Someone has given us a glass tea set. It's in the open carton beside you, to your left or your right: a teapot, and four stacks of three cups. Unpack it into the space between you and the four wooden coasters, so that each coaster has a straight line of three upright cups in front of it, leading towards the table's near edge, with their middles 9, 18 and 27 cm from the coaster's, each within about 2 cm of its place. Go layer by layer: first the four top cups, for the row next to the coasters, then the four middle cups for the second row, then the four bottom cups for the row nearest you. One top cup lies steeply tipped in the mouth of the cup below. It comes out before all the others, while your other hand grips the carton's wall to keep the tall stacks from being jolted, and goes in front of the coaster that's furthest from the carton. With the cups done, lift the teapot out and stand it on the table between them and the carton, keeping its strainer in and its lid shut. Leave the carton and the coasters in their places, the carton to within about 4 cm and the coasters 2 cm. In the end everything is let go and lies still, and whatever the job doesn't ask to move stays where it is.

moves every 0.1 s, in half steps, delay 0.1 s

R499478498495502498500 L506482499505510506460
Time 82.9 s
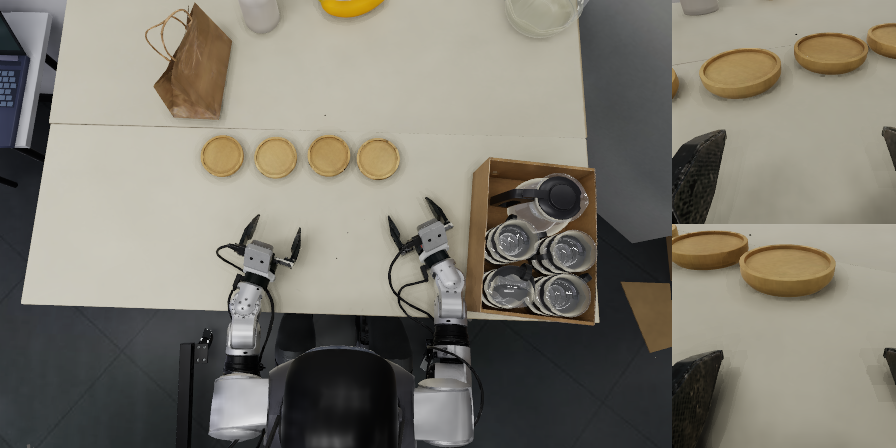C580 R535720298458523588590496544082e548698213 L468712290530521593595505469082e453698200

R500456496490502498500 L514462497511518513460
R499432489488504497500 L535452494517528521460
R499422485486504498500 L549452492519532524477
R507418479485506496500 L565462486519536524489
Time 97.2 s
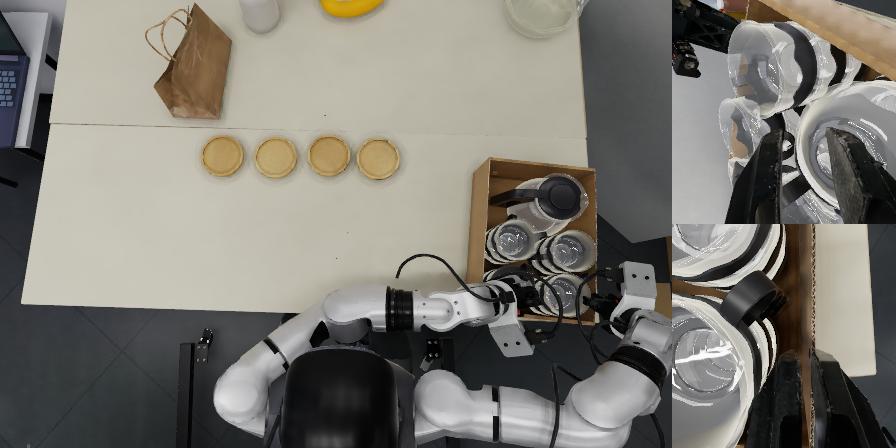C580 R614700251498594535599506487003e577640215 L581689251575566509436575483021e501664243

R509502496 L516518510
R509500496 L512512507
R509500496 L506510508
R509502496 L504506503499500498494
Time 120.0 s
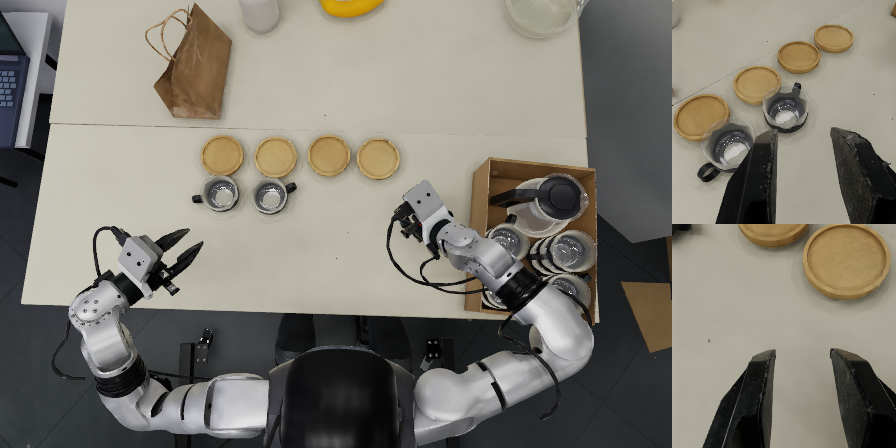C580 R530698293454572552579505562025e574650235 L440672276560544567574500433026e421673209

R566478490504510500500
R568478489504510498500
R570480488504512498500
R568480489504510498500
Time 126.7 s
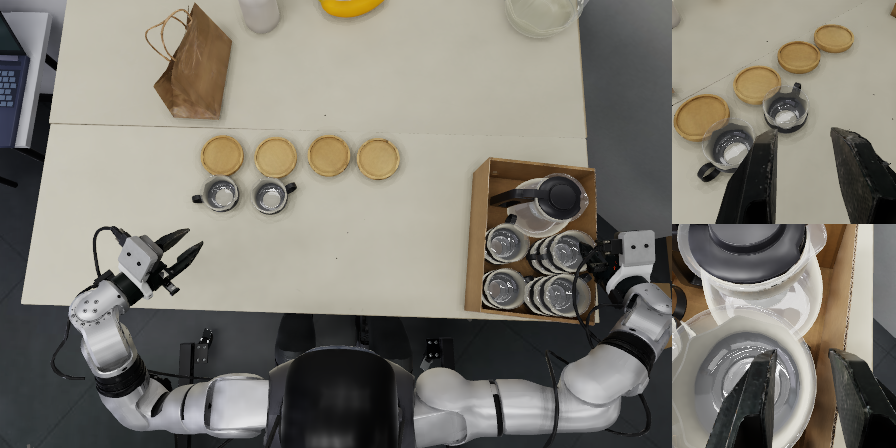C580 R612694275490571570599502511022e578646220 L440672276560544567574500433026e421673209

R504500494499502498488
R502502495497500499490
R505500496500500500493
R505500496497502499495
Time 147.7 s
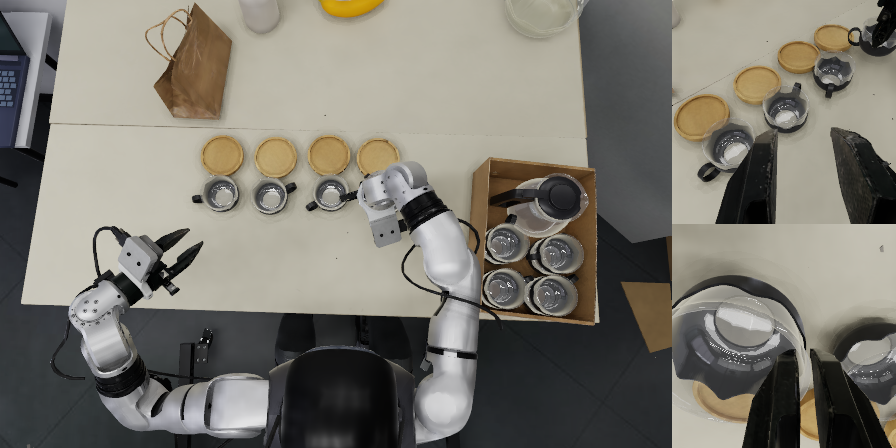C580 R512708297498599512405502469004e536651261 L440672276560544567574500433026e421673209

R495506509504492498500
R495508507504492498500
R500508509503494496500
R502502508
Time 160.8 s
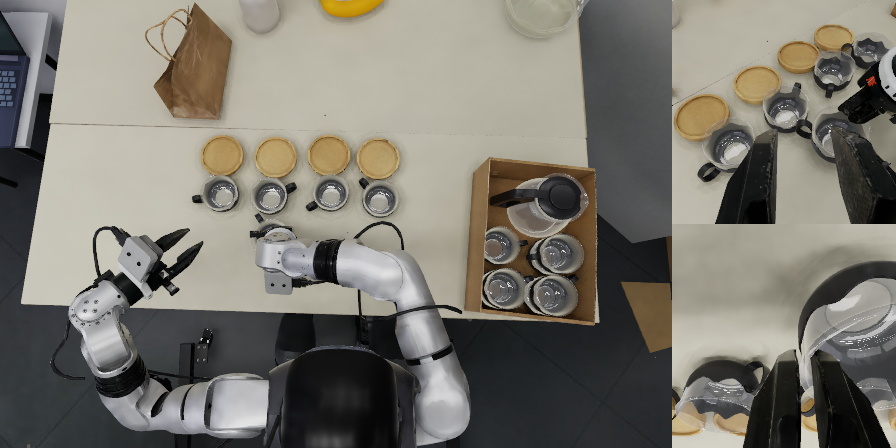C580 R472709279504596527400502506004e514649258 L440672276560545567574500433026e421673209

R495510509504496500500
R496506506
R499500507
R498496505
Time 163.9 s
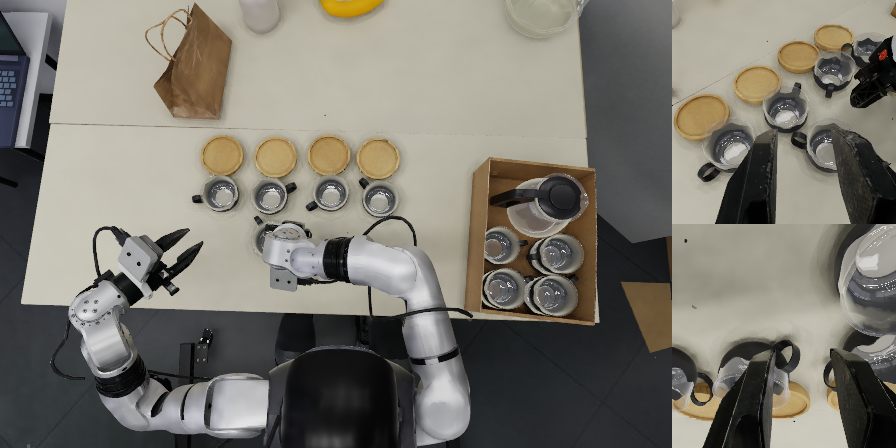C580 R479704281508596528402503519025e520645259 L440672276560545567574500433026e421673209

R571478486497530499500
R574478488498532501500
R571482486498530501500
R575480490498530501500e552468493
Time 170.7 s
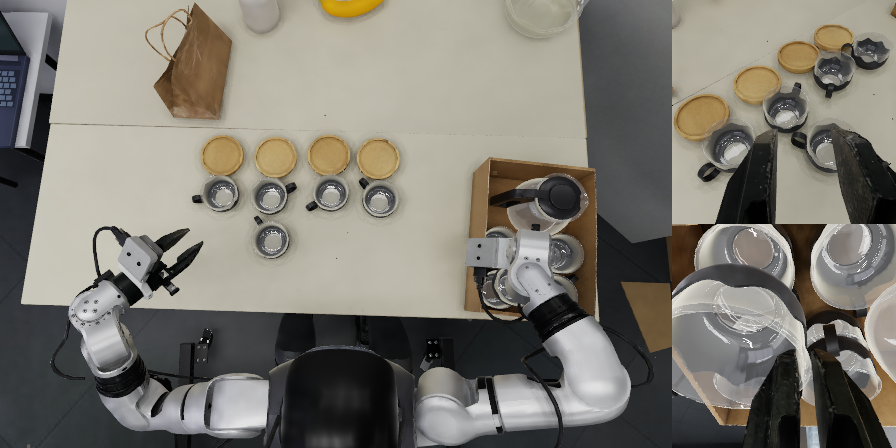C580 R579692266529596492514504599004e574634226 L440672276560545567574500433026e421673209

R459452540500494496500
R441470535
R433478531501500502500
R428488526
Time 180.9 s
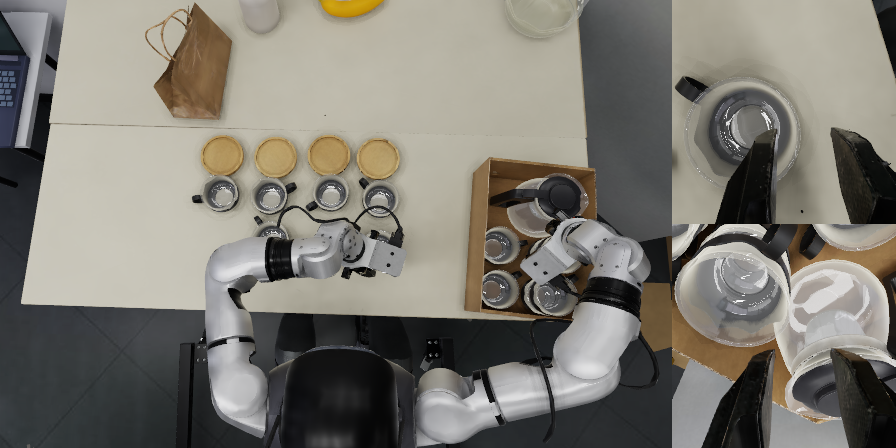C580 R595692278522596519430502571026e573636231 L517708264541589483466498406026e457665261

R513514496497494499500 L509492505
R513514494498494501500 L508492503
R511512495 L508492503
R506508495 L508492503
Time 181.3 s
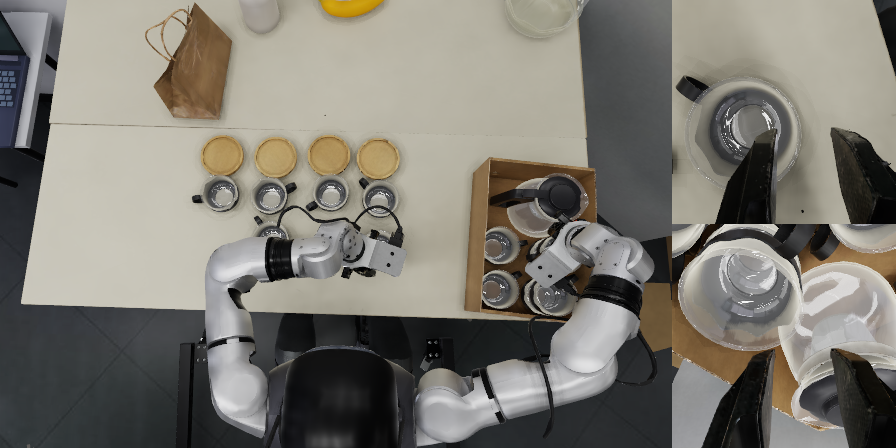C580 R597694278521596519428502569026e573637233 L517708265541590483466499406026e457665261

R501504497 L508492503
R501504497 L508492503
R499504498 L508492503
R499504498 L506492504
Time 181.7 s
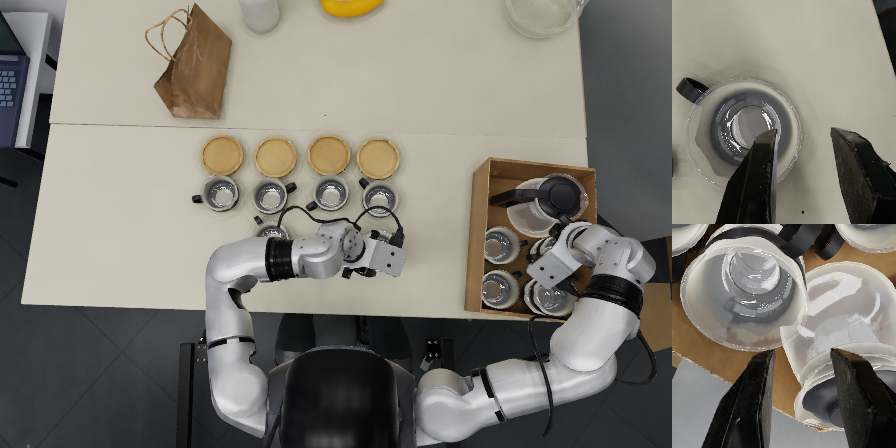C580 R598694278521596520427502568026e573637233 L517708265541589484465499406026e457665261

R501504497 L504494503
R501504497 L503496501
R501504497 L503496501
R501504497 L503496501
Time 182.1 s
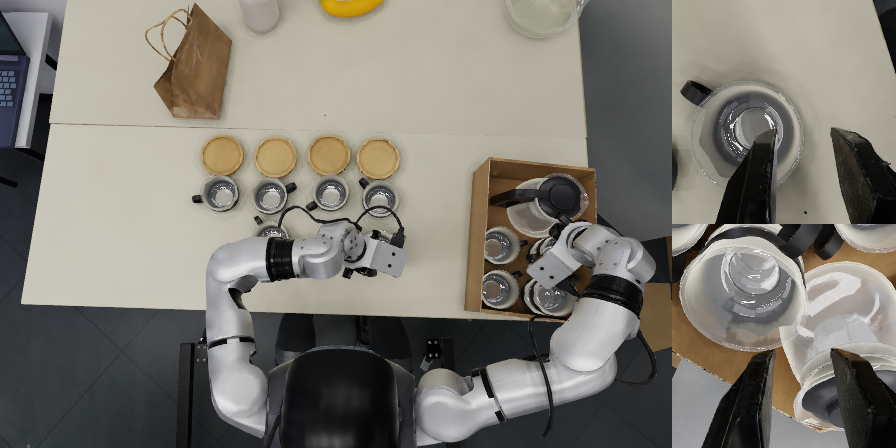C580 R598694278521596520427502568026e573637233 L517707265542589484465500406026e457665261

R501504497 L503496501
L503496501
L503496501
hold
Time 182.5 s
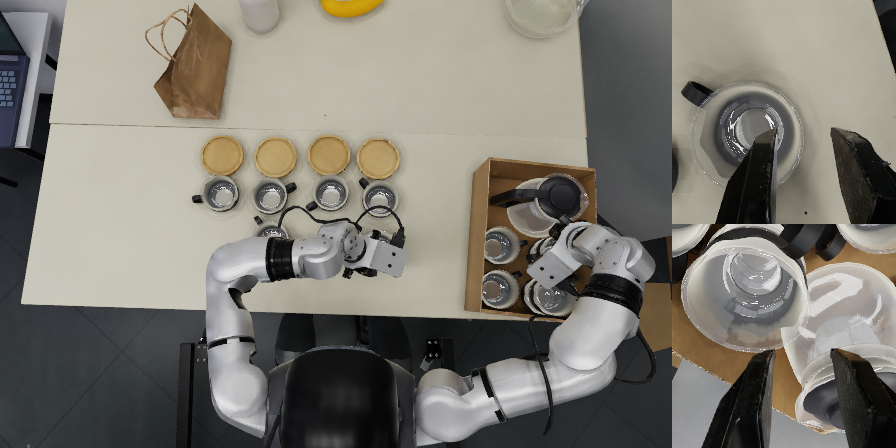C580 R598694277521596519427503568026e572637233 L518707265542589484465500406026e457665261

hold
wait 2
R497518504502498499500 L502518499
R495534504 L504534500501502502500
R495542504 L504546498
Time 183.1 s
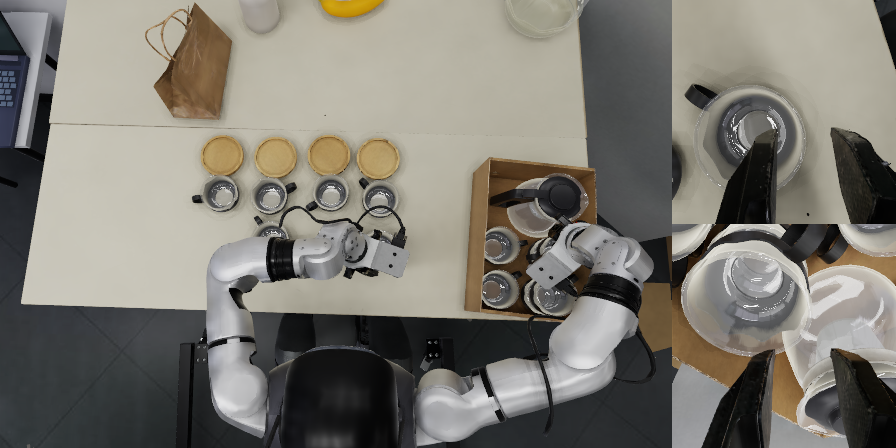C580 R598696277521596519427502568026e573637233 L518708265542589485465501406026e458665261

R498540505 L500546500
R498532505 L497540499
R500526504 L498534501
R501516502 L497524499
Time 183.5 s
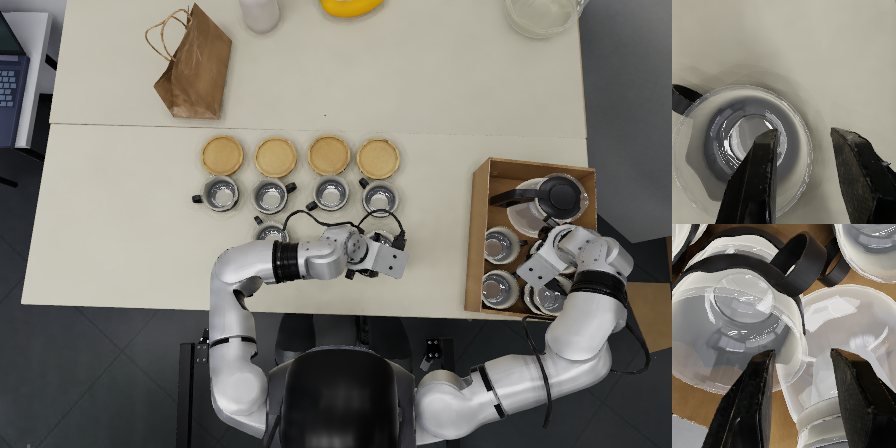C580 R597703278521596519426503567026e573640235 L519714265542590485464501407026e458669260

R501510502 L497516499
R501504502500500500494 L499510498498500501494
R502502499500500500494 L499508498498500501494
R502500499500500500488 L498506496498500501488
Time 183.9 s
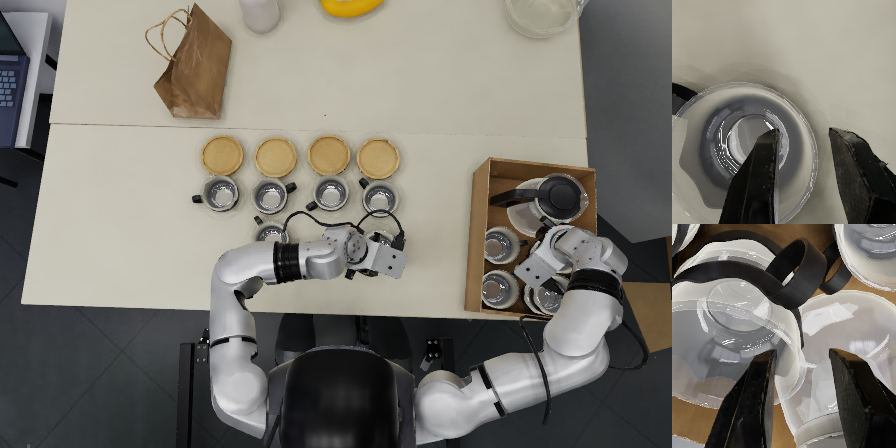C580 R597705278521596519426503567023e573640235 L519716265542590485464501407023e458670260

R502498499500500500488 L496506497498500501488
R502498499499500498490 L498506496498500501490
R502498499499500498493 L498506496498500501493
R502500499502500499495 L496506497498500501495
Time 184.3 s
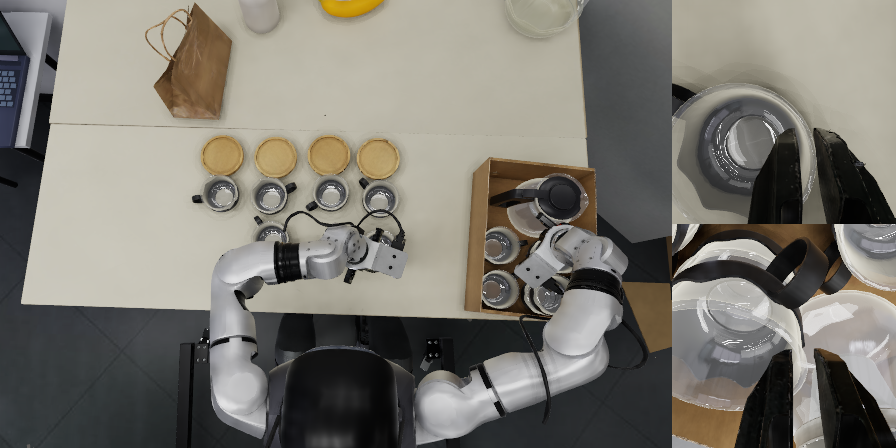C580 R597705278521596519426503567006e572641235 L519716265542590485464501407006e458670260

R500500500502500499495 L496506495498500501495
L496506495
L496506495
R500498500500500500504 L496506495496500502504
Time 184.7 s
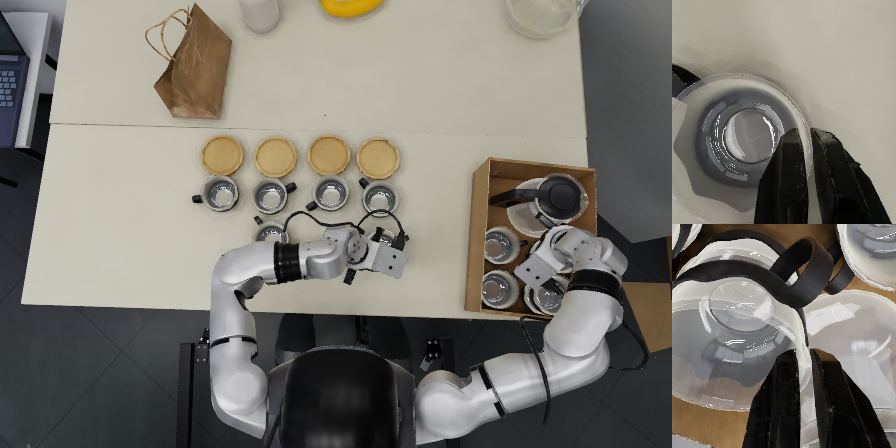C580 R597705278521596519426503567004e573640235 L519716265542590486464502407004e458670260

R500478500 L496484495
R498458501 L496464497
R487440500 L479446502497498499500
R474436497497498499500 L463440502497496499500
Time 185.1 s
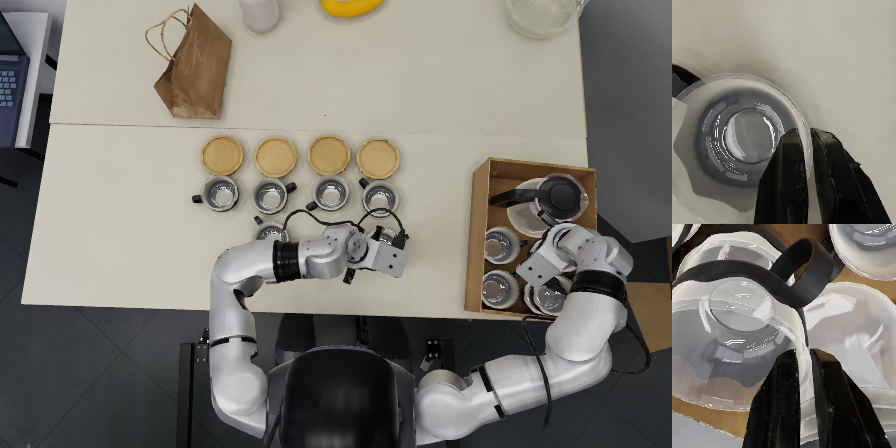C580 R597701278522596520426503567004e573639234 L518713266541590486464501407004e457668260

R448442499 L443454506
R433452499496496502500 L434464506496496497500
R422460505 L427476506
R419466506498496501500 L430482503496498497500
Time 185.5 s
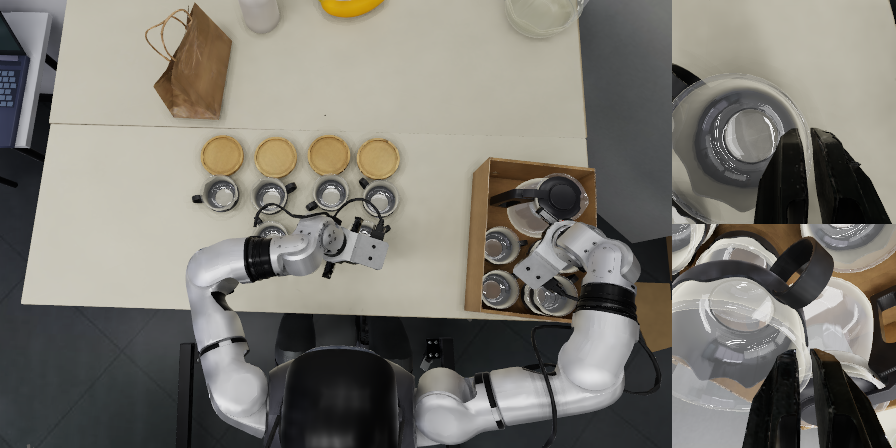C580 R590691277522596518426504567004e573635229 L507705268542590487469501405004e448663259

R416470510498494501500 L427484505496498497500
R415472512 L425486505496496497500
R414476515 L426484503498498496500
R413480518499496503500 L428484502498498496500
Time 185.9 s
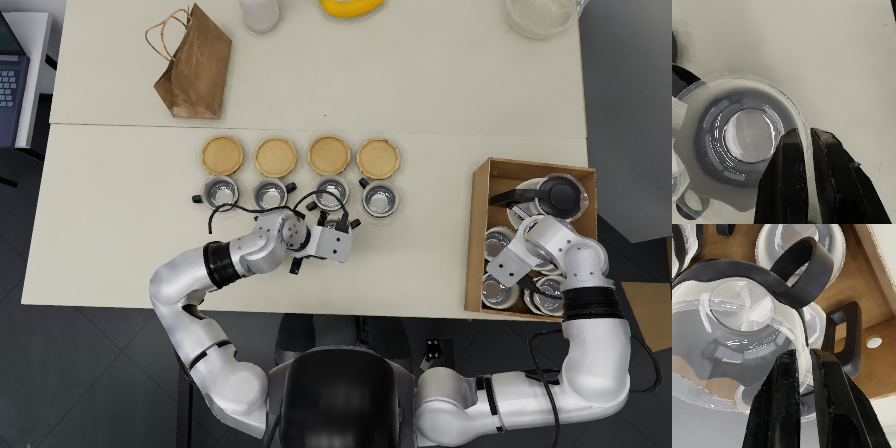C580 R577686278523596517425506566004e573633227 L493702270543590488472500404004e436660253

R412484521 L428484502498496496500
R415486521501496502500 L428486502498496496500
R413488522e483492533 L424486504499494498500
R415492521504496503500e477492536 L424488504499494498500
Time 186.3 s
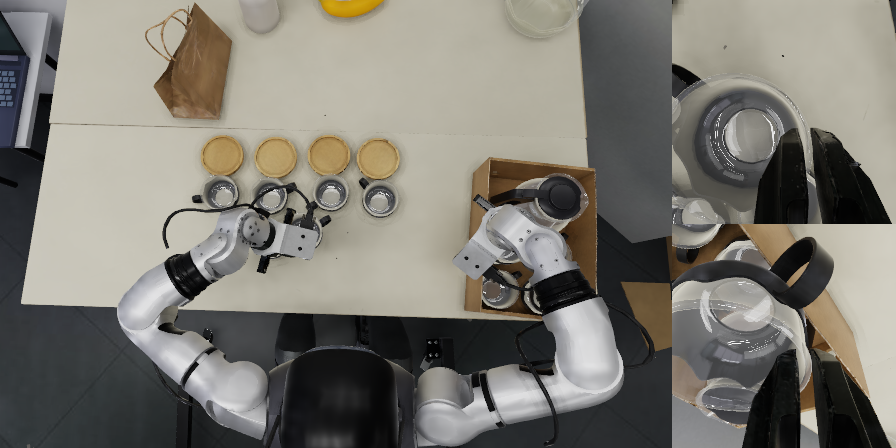C580 R563685281523596515424508564004e570630232 L479700271543590490475501403004e427657245

R415496521502496504500 L421492503499492498500
R415494521504496503500 L421494503498494496500
R414500520504498505500 L419496504500492496500
R418504518 L421498503501492497500
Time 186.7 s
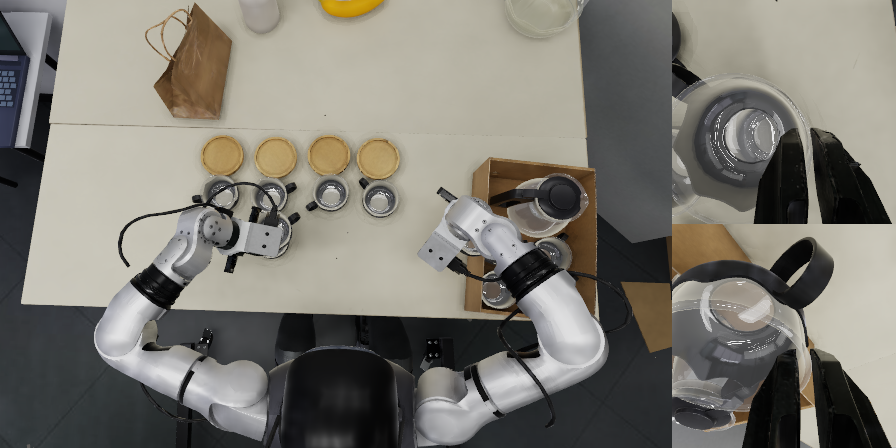C580 R549685284522596515422508562004e565629240 L465699272544590491480500402004e422654237

R417508516504498505500 L420504499501492497500
R416510514 L420508499499492498500
R417512512 L420516499499492498500
R418514511504500503500 L420520499502490499500
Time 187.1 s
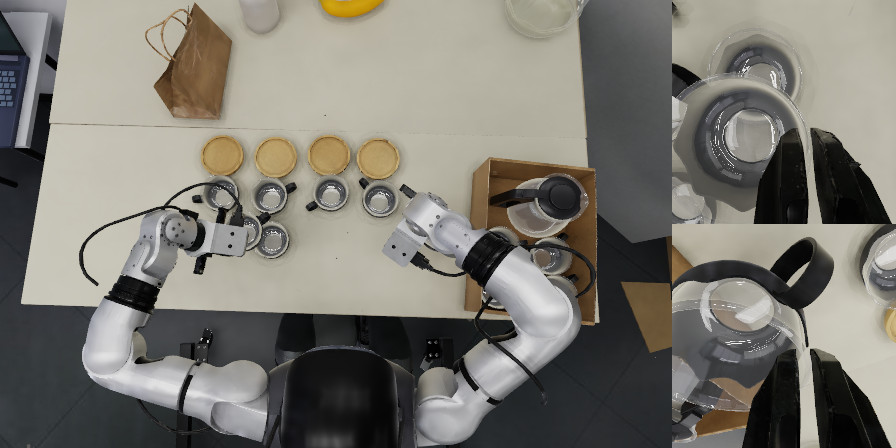C580 R535688287522596516421508560004e556628247 L452701272544589493484500401004e420652232

R418514511504498505500 L421530498502490499500e498500492
R421514512504500505500 L427540496500490500500
R421514512504500505500 L446548495500490500500
R419514508504500505500 L465554492497492499500
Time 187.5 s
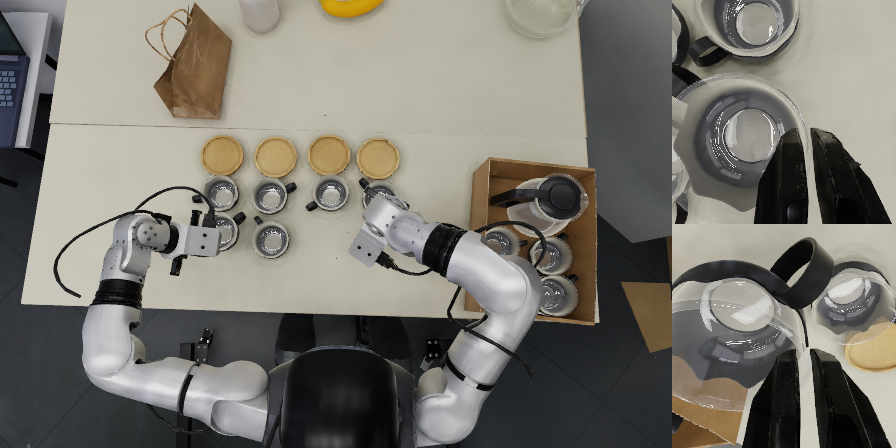C580 R521693287522596516419508558004e546630254 L440707272545589496488501401004e420653231

R419514508507500505500 L479534494
R419514508507500505500 L486518494
R419516508507500505500 L486506494
R422514509507502505500 L489504492
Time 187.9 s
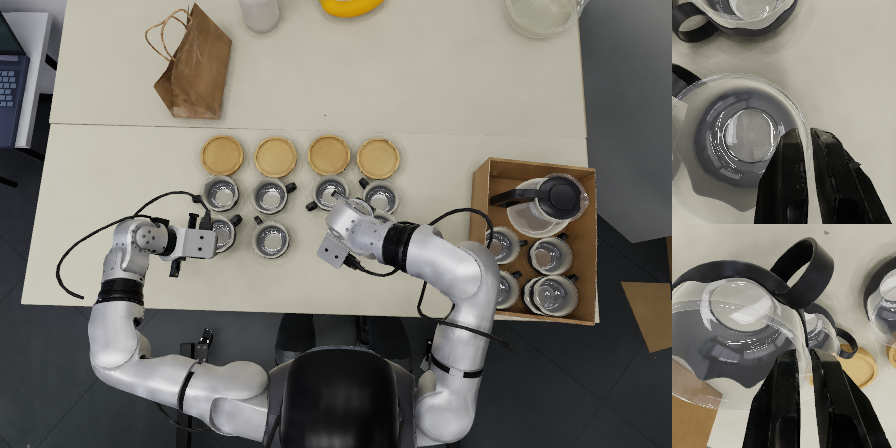C580 R507698287521596518418507557004e535634258 L438712272546589497490502401004e420656232

R422518505506502504500 L490502494
R430516507506504504500 L492502493
R450510507504502505500 L490502494
R462510509504502505500 L490502494
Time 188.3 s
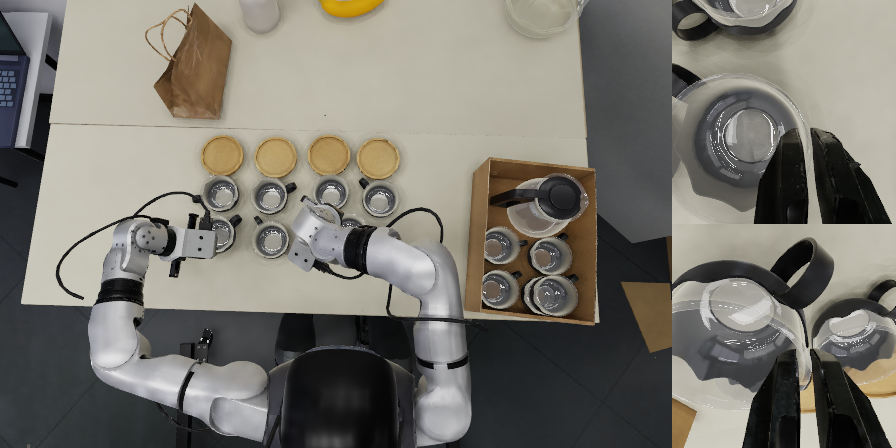C580 R494703287520596520418506556004e524639259 L438712272546589497490502401004e420656232

R468512507 L490502494
R468514507 L490502494
R471510510506500504500 L490502494
R482502509 L490502494
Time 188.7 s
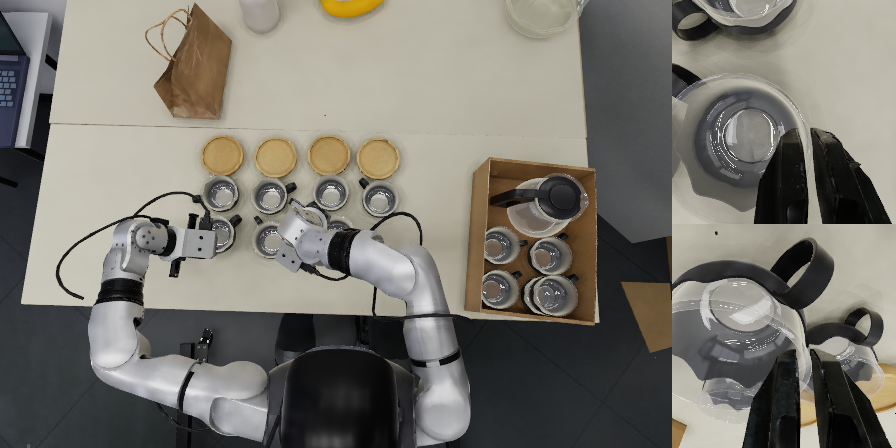C580 R489707287520596520418505557004e519643259 L438712272546589497490502401004e420656232

R489502510 L490502494
R493504508 L490502494
R493510508 L490502494
R495508509 L490502494
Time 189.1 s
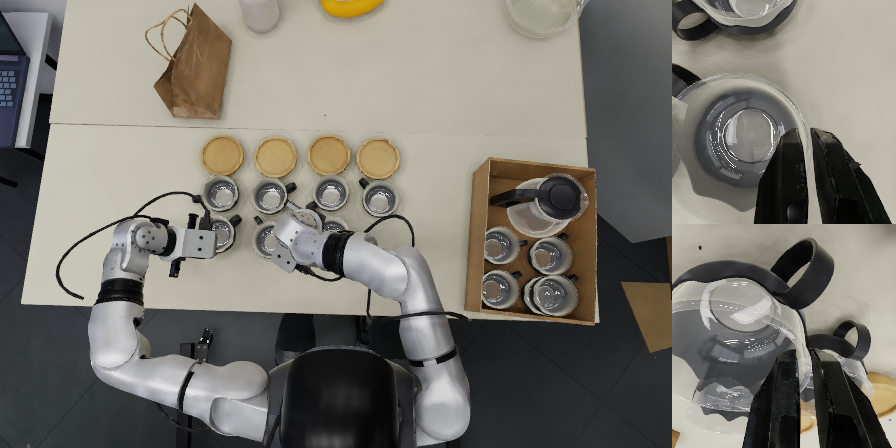C580 R487709287519596521418504557004e517646259 L437712272545589497490502401004e420656232

R495508509 L491502495e501488502
R495508507 L494502496e501488502
R497502508 L497502495
R497496508 L499504494
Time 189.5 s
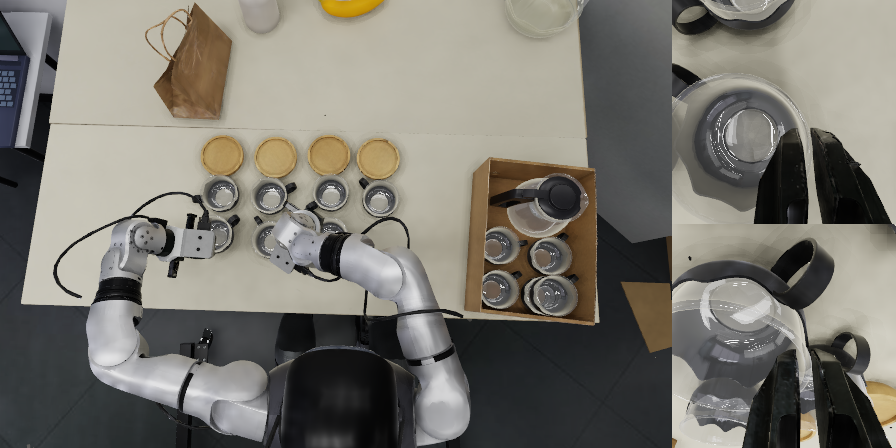C580 R486712287519596521418504557004e516648258 L437712272545589496490501400004e420655232

R500494509
R499494507
R501494506
R501494506
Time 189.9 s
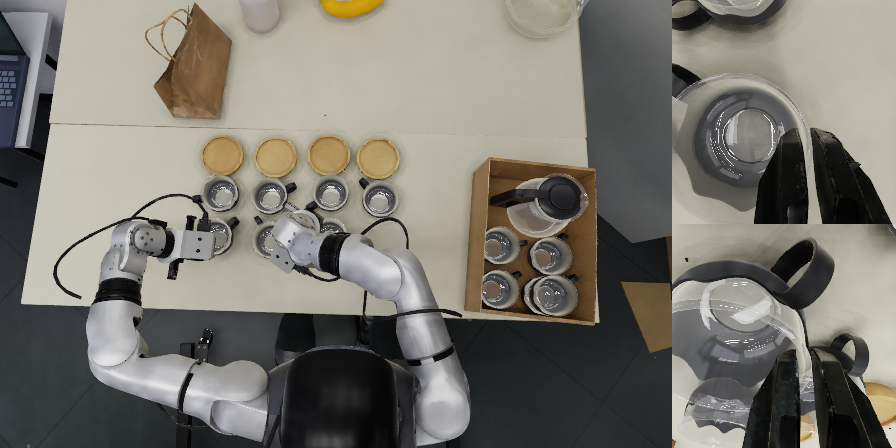C580 R486712287519596521418503557004e515648258 L436712272545589496491500400004e420655232

R499494507
R501494506
R501494506
R501494506
R501494506
R501494506
R501494506
R501494506
R500494504
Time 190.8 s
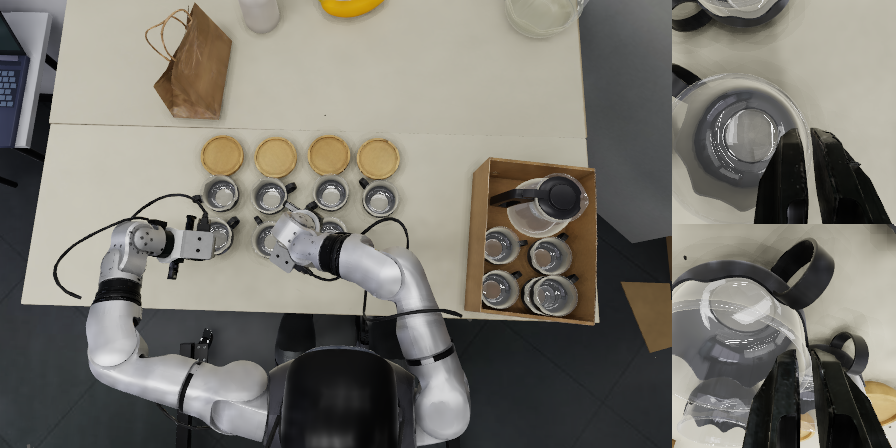C580 R486712287519596522418503557004e515648258 L436712272545589496491500400004e420655232

R499494503
R498496501
R498496501
R499496503
R499496503
R499496503
R499496503
R499496503
R499496503
R499496503
R498496501
R498496501
R496506502 L500510500
R496518500 L500522500
R496522502 L497528499
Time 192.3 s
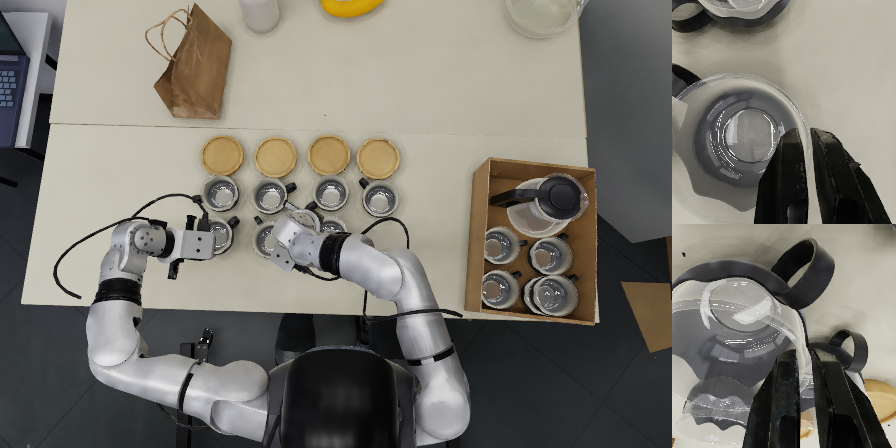C580 R486712287519596522418503557004e515648258 L437713272545589497491501400004e420655232

R498522501 L496530497
R499516503 L496522497
R498512501 L496518497
R499508503 L497512495
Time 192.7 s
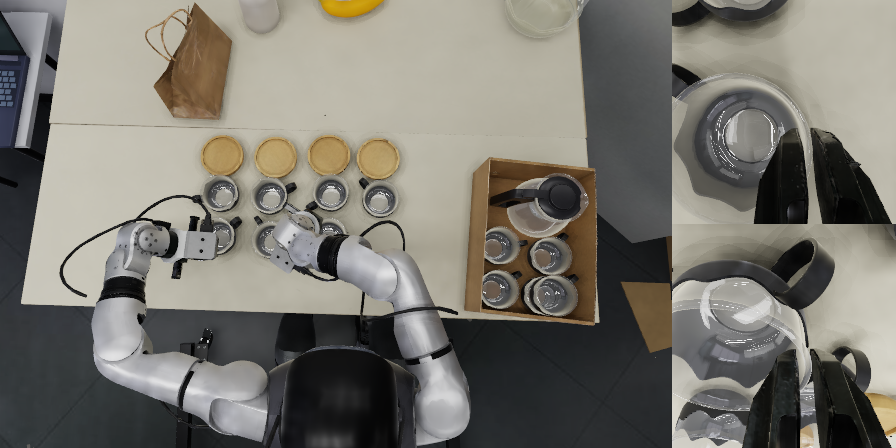C580 R485715287518596522418503557004e514651258 L437716272546589497491501400004e421657233

R500504500 L497512495
R500502500500500500523 L499510494496500502523
R499502498500500500523 L498510492496500502523
R499502498500500500515 L499508494496500502515
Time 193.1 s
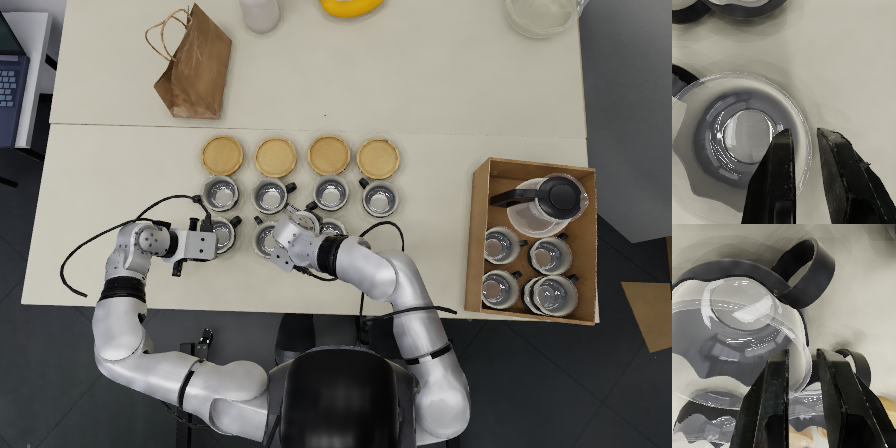C580 R485716288518596522418502557017e514651258 L437717273546589498491502400018e421657233

L499508494
L497508495
L499506494
L499506494
R502476499 L499482494
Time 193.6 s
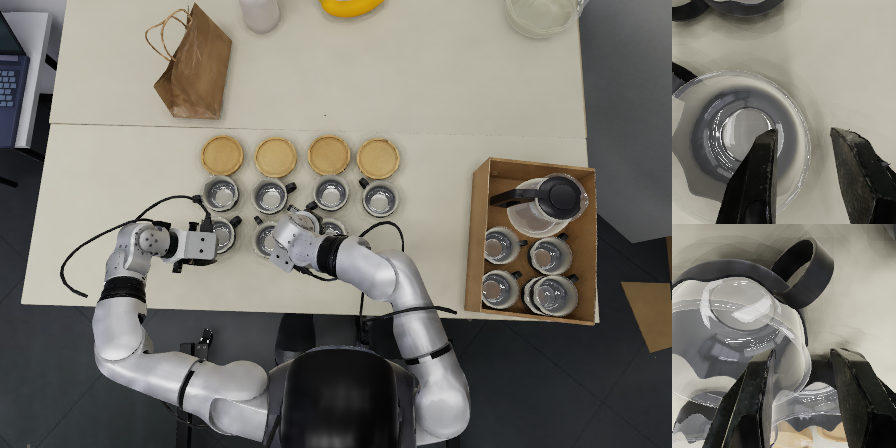C580 R485716288518596523418502557026e514651258 L437717272545589498491502400026e421657233

R502452499 L497456495
R515436495496502502500 L505434502500492491500
R531438490493506504500 L512426510503484483500
R553450490489508505500 L515424517504474476500
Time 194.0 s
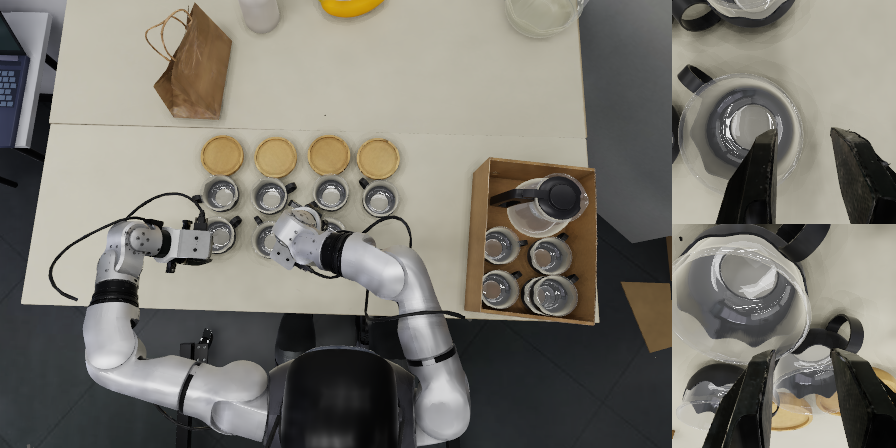C580 R487708289519595524418502558026e517645259 L436709272547589499494502400026e420653231

R560462486489506505500 L517422525504470471500
R563474483489504505500 L520424528504468467500
R564478480490502507500 L518424529506466466500
R566482481492502506500 L516422528507466468500
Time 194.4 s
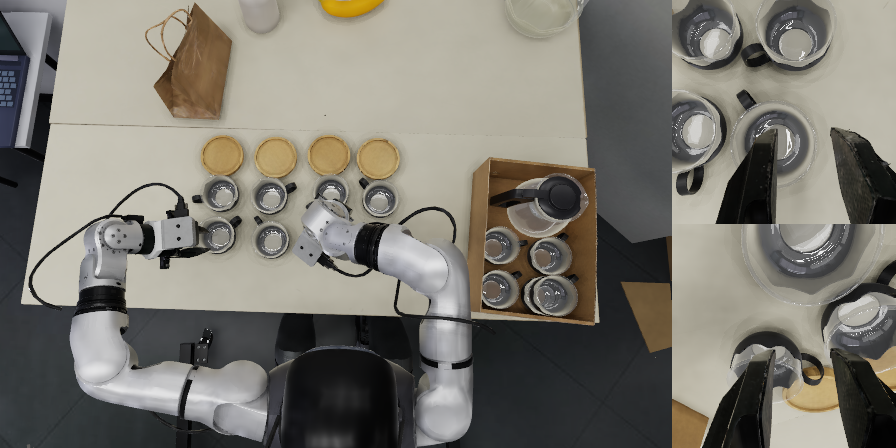C580 R500701288518597517422503562026e530638259 L439695277559580511512505401026e420648228

R570482484492504506500 L514422529507466468500
R570484484491504504500 L515422531506466466500
R567484483491502504500 L514424529504466467500
R568484480493502504500 L511438523503472470500
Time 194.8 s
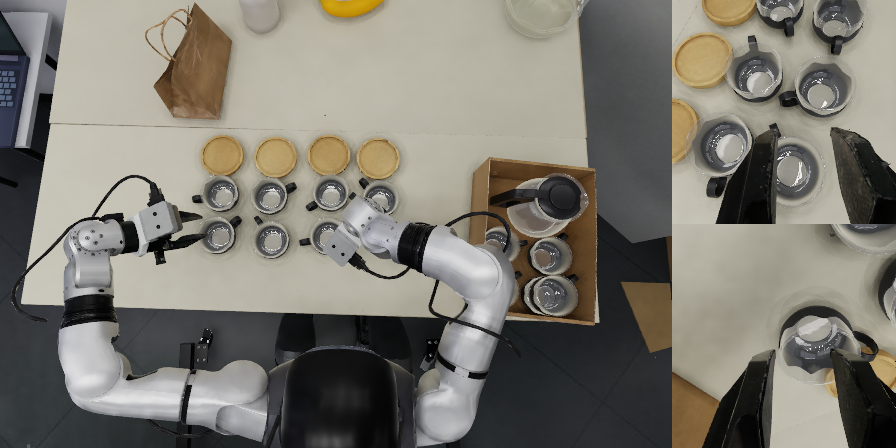C580 R514698286515598512425503566026e543634257 L441681282569567527533504406026e420644225

R568484480494502505500 L509452518503476474500
R568484480494502505500 L505474511503486483500
R568484480493502504500 L503488505501492493500
R571484481495502503500
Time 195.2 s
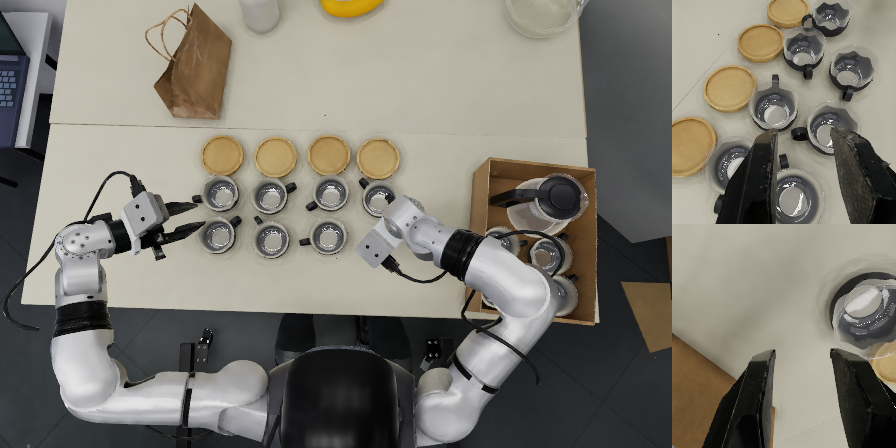C580 R527695283512599508429503570026e555632251 L442673285573557538545501411026e420642223

R570486479495502503500
R569488477495502504500
R569488477495504504500
R569490477495504504500
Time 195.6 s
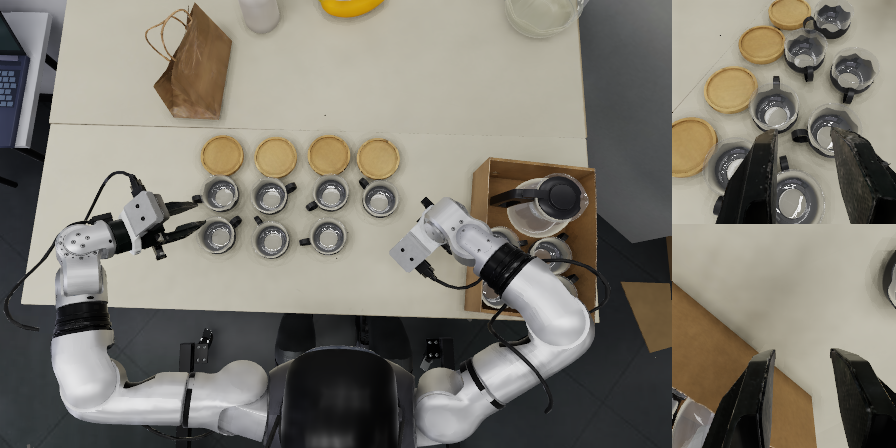C580 R541693280510599505432503573026e564632242 L442673285573557538545501411026e420642223

R569490477495502503500
R571492477495504503500
R571492477497504504500
R571494477497504504500
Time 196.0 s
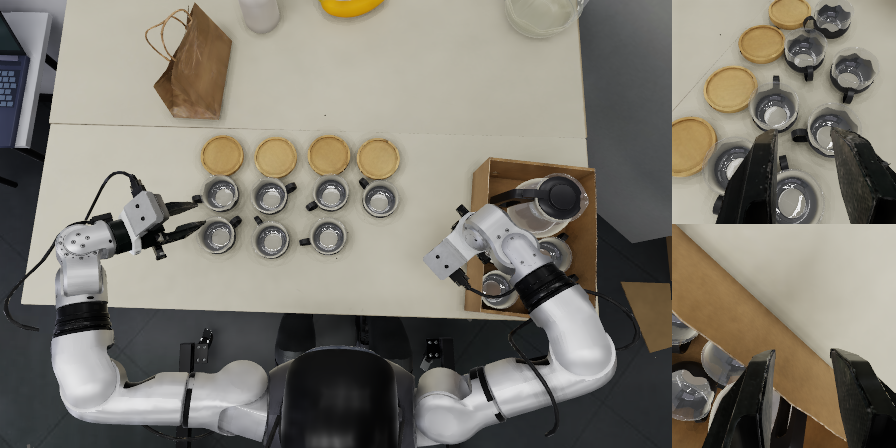C580 R554691276508600502435503576026e571633234 L442673285573557538546501411026e420642223

R572496474497504504500
R571496472497506504500
R570498470497506504500
R572500469496506502500
